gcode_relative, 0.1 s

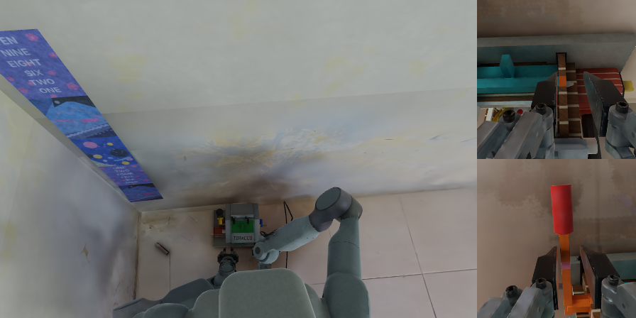R 256 -74 55, 12 1 -99, 6 100 2, 21. L 284 76 76, 55 -3 -84, 6 100 0, 22. Camera 64 36 1572, 41 -3 -91, -8 -100 -1

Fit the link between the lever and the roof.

T1 G91 G1 X0.1 Y0.3 Z-0.1 A0.0 B0.0 C0.0 S22.2
T2 G91 G1 X0.0 Y0.0 Z0.0 A0.0 B0.0 C0.0 S22.5
